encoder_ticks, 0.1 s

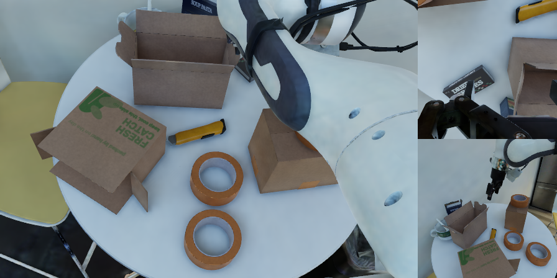R joints -12 15 11 -89 -3 117 -2, 698 -29 234, 21 0 -98, 0 100 0, 87. Camera 152 183 824, 50 -14 -85, -7 -99 12
1911,2219,2174,1040,2019,3377,2023,87

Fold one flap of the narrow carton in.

1944,2310,2172,1136,1988,3415,2080,88
